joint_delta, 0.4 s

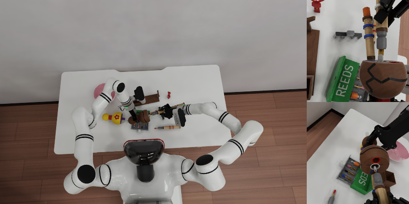R joints 32 67 -136 -92 -63 -39 76, 326 -97 181, 17 69 -70, 86 24 45, 21. L joints -70 -100 120 47 -85 -93 39, 297 54 156, -31 -21 -93, -93 -15 34, 30. Camera 42 -31 1300, 30 -2 -95, -6 -100 0

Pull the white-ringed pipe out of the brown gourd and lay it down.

R486493521518522474468479 L500500500500500500500470
